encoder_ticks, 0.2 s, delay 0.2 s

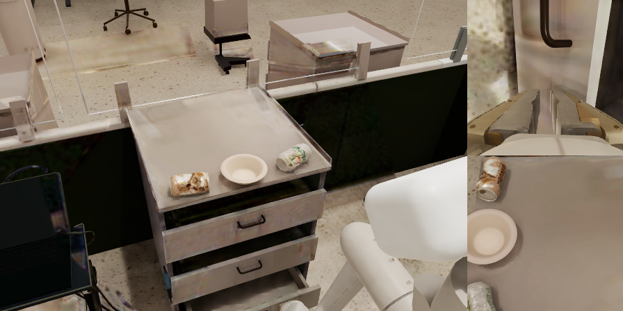R joints 0 80 40 96 -131 57 35, 581 -80 141, 62 -5 -78, 78 0 62, 8. Camera -124 418 1554, 74 -30 -60, -38 -93 0
2050,2960,2505,3137,559,2701,2450,8

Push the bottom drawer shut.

2042,2992,2499,3039,488,2669,2453,10
